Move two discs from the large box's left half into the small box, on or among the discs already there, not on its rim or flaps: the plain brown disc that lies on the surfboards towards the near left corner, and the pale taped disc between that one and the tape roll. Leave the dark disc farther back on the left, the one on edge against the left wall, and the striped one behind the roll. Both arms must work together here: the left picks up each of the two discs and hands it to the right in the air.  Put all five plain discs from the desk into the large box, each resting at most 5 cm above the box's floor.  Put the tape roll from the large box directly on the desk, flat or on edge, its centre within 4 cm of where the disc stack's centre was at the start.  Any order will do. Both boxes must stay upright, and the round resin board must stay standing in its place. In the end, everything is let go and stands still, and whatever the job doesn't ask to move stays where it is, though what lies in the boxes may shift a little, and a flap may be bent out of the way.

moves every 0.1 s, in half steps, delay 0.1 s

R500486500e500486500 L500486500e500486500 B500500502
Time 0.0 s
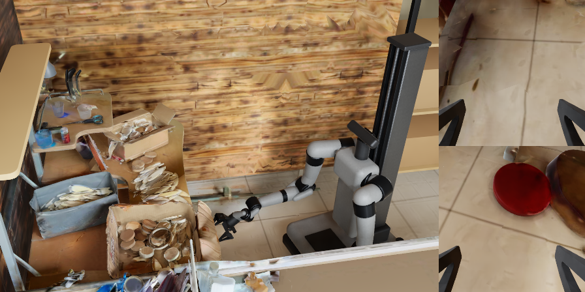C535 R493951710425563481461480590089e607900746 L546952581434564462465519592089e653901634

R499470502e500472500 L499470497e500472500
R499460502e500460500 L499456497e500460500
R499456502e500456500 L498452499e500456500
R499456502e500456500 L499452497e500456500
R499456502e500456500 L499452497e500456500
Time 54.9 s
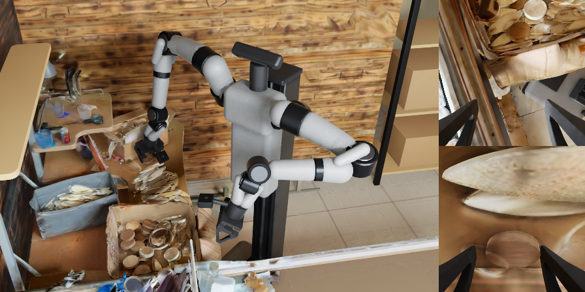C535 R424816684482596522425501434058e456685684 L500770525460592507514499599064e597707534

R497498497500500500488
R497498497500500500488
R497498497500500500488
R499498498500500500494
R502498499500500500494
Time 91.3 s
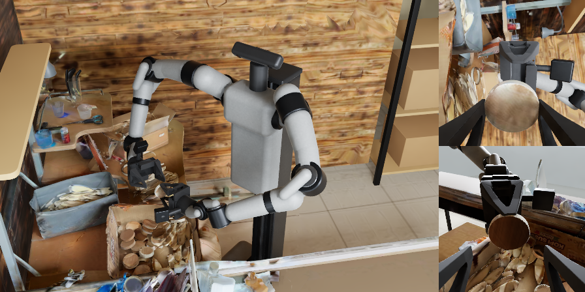C535 R448765579559500419420491441067e440705671 L453766572426503568503400509049e562720529

R510498490 L496488501505496506500
R505498493 L497488500
R502500496 L497490500
L496490498
L496490498
L496490498
L497492497
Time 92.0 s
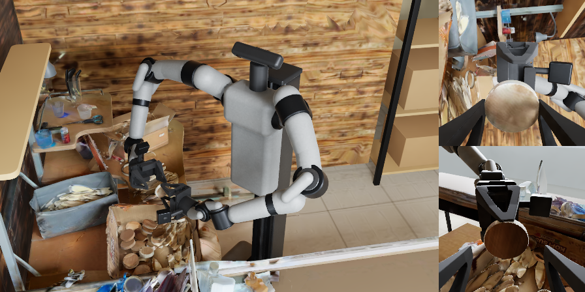C535 R449765577560500420420491441067e439706670 L453766572425499566505400505049e564723529

L499494498
L499494498
L499496498
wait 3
R503500497
R505502496
R511504488
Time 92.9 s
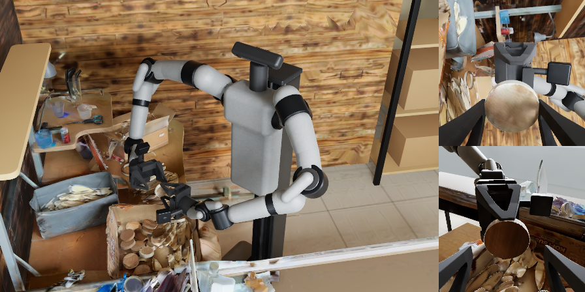C535 R449765576560500420420491441067e439706670 L452765572425499566506400505049e564723529

R514506483501500502500
R519504479
R519500479
R517498483
R512498490
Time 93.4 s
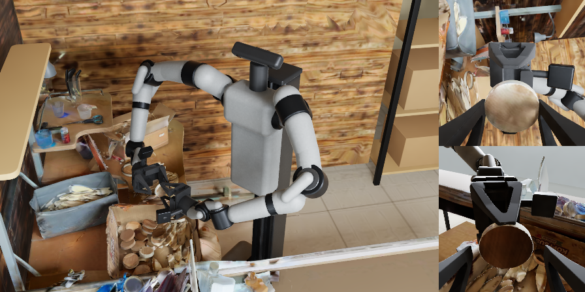C535 R452766572559501420420490441067e439708668 L452765572425499566506400505049e564723529

R507498496
R504498499
R503498500502500499494
R503498500502500499494
R501498502500500500488
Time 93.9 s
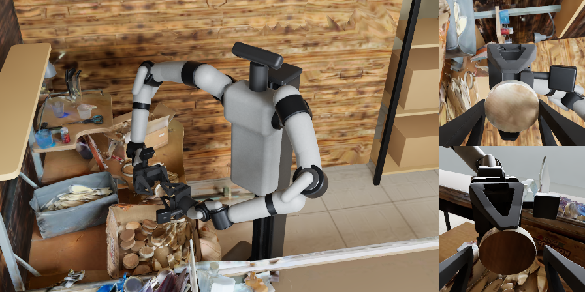C535 R454766571560501420420491440064e438708668 L452765572425499566506400505049e564723529

R498498501500500500488
R498500501500500500488
R498500501500500500488
R498500501500500500488
R500500500500500500488
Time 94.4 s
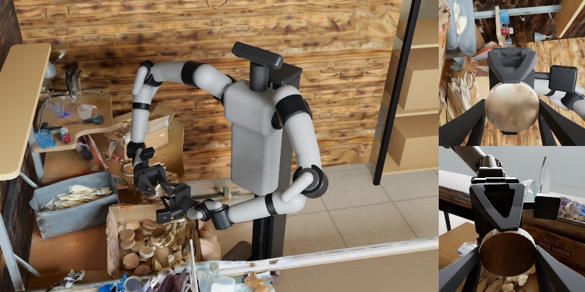C535 R454766571560501420420491440049e438708667 L452765572425499566506400505049e564723529

R500500500500500500494
R500498500500500500494
R500498500500500500494
R500498500500500500504
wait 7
L500498500500500500519
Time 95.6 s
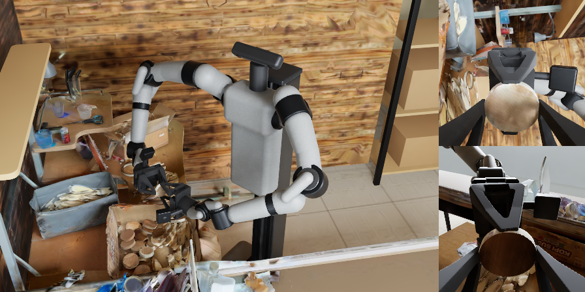C535 R454766571560501420420491440049e438708667 L452765572425499566506400505049e564723529

L500498500500500500519
L500500500500500500514
hold
hold
hold
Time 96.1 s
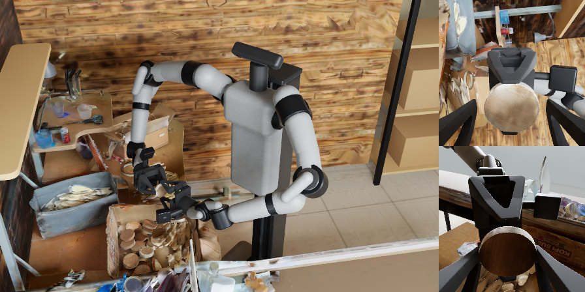C535 R454766571560501420420491440049e439707668 L452765572425499566506400505067e564722529

hold
R494500508 L506500495
R486500517 L512500490
R471498544504500502500 L528500474496500498500
R459502567508502504500 L542502466493502498500
R454504595517504512500 L547502459483504496500e540478498
R459506614524504517500 L548504458475506495500e538474500
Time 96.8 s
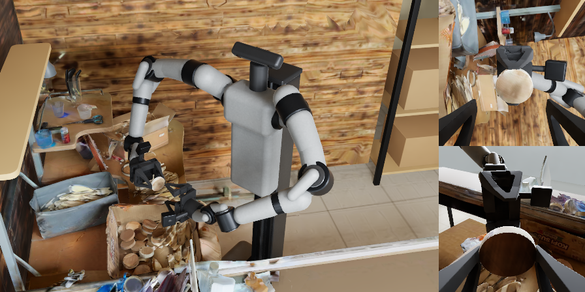C535 R449766580560505420421491439049e441703671 L458765567425500566506400508067e568719529

R461502633532502523500 L546506462468508493500
R463494634533502527500 L547514466463510489500
R464494638536502528500 L542508466456512490500
R466502642537502526500 L542506466456512490500
R465500640537502526500 L543508465457510489500
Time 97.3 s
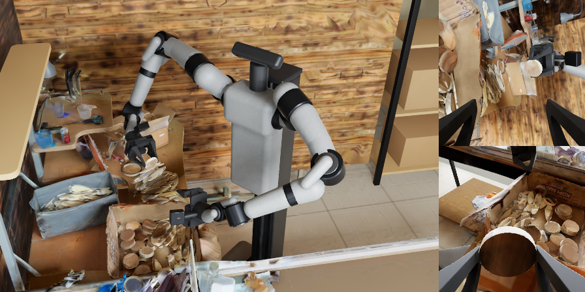C535 R441767609555534424421492439049e451686682 L467765559430521568504406533067e575710529

R462500643537502526500 L545512466457510489500
R461500645537502526500 L546512468457510489500
R463500644537502526500 L545510466457510489500
R464500643537502526500 L545508463456510487500
R464498643537504526500e529466497 L545508463456510490500
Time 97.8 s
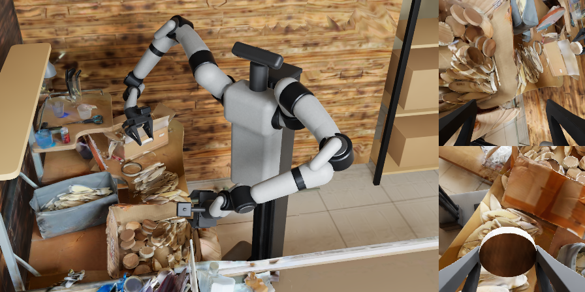C535 R432768647542570443423495437049e465673687 L477766549439552560503426567067e580698531

R463496641537504526500e522470495 L545508463456510490500e526472513
R466500644539502525500 L546508462457510489500e524476514
R470502646537502524500 L544506459457510489500
R467500643536502525500 L544506459458508490500
R465502634533502525500 L542504460457508491500
